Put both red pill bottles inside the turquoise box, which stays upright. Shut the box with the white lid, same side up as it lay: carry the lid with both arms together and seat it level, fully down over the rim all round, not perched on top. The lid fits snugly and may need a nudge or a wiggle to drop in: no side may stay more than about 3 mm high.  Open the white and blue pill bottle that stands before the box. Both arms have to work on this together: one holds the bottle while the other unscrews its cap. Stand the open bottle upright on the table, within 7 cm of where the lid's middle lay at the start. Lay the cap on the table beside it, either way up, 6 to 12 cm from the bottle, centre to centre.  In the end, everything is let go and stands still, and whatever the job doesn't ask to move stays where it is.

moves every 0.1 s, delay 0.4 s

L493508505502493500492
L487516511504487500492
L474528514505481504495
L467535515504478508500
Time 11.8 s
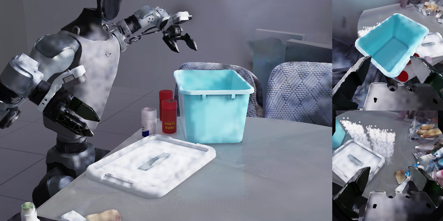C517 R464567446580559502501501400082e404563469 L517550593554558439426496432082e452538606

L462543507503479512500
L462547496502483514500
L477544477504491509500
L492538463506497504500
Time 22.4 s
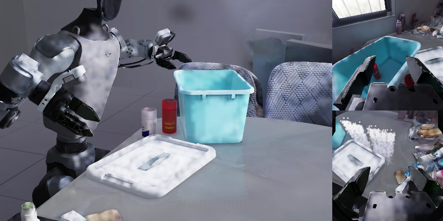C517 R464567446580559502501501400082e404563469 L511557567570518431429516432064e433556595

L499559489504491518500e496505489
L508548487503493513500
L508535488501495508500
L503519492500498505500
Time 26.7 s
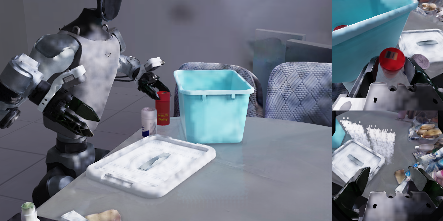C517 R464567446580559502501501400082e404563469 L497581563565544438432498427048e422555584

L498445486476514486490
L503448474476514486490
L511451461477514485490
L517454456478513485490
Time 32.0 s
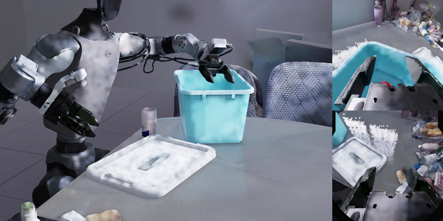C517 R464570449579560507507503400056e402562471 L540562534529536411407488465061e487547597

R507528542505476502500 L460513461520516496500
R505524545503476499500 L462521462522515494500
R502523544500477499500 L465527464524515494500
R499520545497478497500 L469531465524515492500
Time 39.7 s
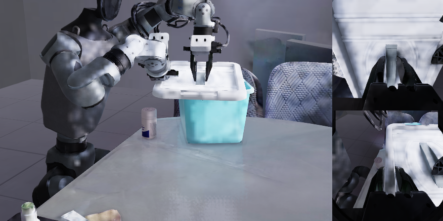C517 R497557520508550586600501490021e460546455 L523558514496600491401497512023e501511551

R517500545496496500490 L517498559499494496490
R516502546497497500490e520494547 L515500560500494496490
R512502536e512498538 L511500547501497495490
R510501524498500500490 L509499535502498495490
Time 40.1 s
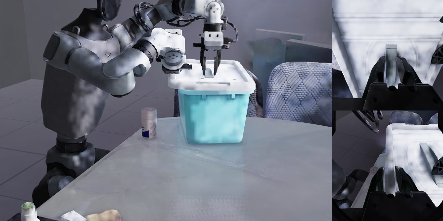C517 R504557538499554584600503500021e474543469 L530558534495599487400495502023e501512568

R506499510 L507498518502499496490
R506498501 L506498509502500496490
R504497496 L505497503502500497490
R504497496 L505497503502500497490
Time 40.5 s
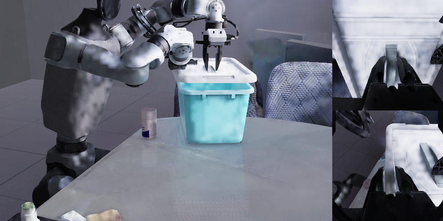C517 R507558555494555583600501507021e481542484 L533559552496599484400495495023e497515581

R504497496 L505497503501500497490
R504497496 L505497503501500497490
R503497496 L505497503501500497490
R504497496 L505497503501500497490
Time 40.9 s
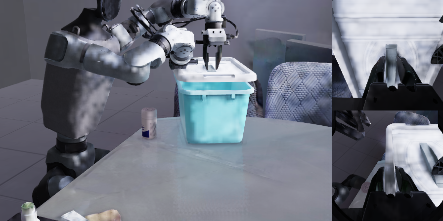C517 R508558557493555583600501508021e482542487 L534559555497599485400497495023e496516583

R504497496 L505497503501499497490
R504497496 L505497503501499497490
R503497496 L505497503501499497490
R504497496 L505497503501499497490
R504497496 L504497503501499497490
R505505497499503500490 L505504501501500497490
R505513498499505501490 L505512499501502498490
R505517498498504501490 L505517499
R504517496497503501490 L504516499
R501513496497502501490 L501512499
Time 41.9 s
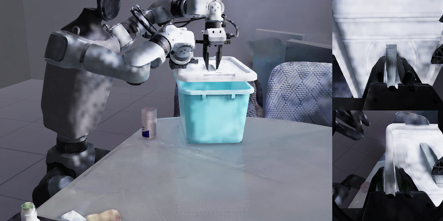C517 R508558557493555583600500508021e482542487 L534559555498599486400497495023e496516583

R499511496 L499510500
R502508497 L502508501
R507508498 L507507502
R505507498 L505506502
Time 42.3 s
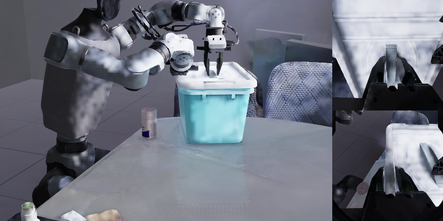C517 R509563558496555584600500505021e481545486 L535564555498599487400498498023e496517583

R500506496 L500505500
R499506495 L500506499
R501507495 L501507498
R502504495 L503504499
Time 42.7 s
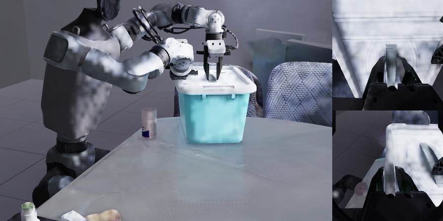C517 R509567558496555583600500505021e481547487 L535567555498599487400498498023e496518583

R502504495 L502503499
R502503495 L502503500
R502503495 L502503500
R502503495 L502503500
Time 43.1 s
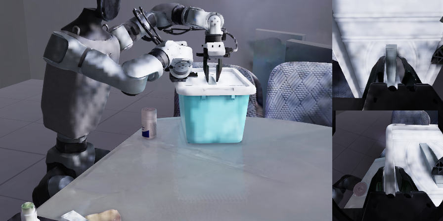C517 R508568558496555584600500504021e480548486 L535568555499599487400498498023e496519584

R502503495 L502503500
R502503495 L502503500
R502503495 L502503500
R502502496 L502503501
R502502496 L502503501
R502503496 L502503501
R502503496 L502503500
R502503496 L502503500
R502503496498501501517 L501503500500499500517
R502502496498501501517 L501503500500499500517
R502502496498501502514 L501503500500499500514
R505503495497503501500 L496503500
R506503495497503501500 L495503500500500503500
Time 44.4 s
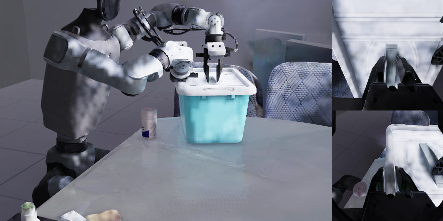C517 R508568558496554584600500504022e480548486 L535568555499599486400499497024e496519584

R505503495497503501500 L495503500500500503500
R506503495497503501500 L495503500500500503500
R502487494500502500500 L494489496501505502500
R499471492504500500500 L494475492502511500500
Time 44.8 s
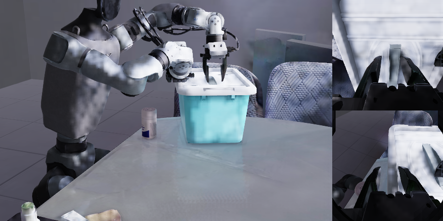C517 R507568558494554584600501507037e480549486 L537568555503599486400502496039e496518584

R482470482517495497500 L494472484504523494500
R467469478530488492500 L494478479506532490500
R453480473532488486500 L492486475507538488500
R450488469528491483500 L492490473507540486500
R461505471521503484538 L491494472506540486500
R471521475514510488538 L491495471506540486500
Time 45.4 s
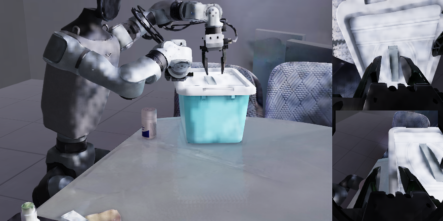C517 R505566552494546588600501506037e476552481 L536561552505599488401507513039e496516583

R482535485510517495524e434529500 L490494471506540485527
R488546492508521500506e438525513 L489494471506540485527
R492553494506527504500 L488494471505540485515
R491556494505531506500 L486493470505540484500
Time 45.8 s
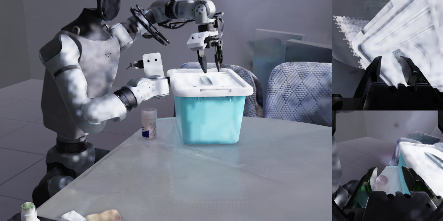C517 R489569541495517598599490507060e455568468 L533558543515598490419518556039e495515583

R492543498504525505500 L488494476504532487500
R496530501502518502500 L490496483503524490500
R500514501500508499500 L495498492502512495500
R500505502500503499500 L497499496502506498500
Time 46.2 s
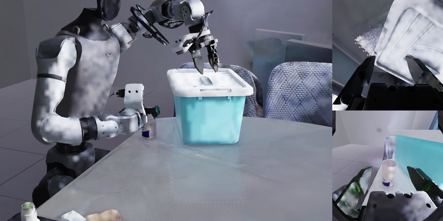C517 R483587538525508597597498476075e432576471 L529557533527595486457525587065e495514582

L499499499
R500498501
R500498501
R500498501 L501498501
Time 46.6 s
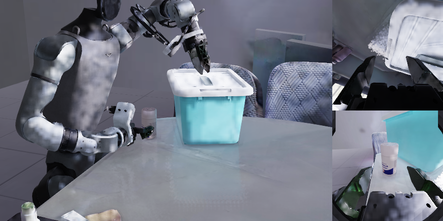C517 R481598537544508590590503456075e421578477 L526556527532593481484526595065e496514581

R500498501 L501498501
R500498501
R500498501
R500498501
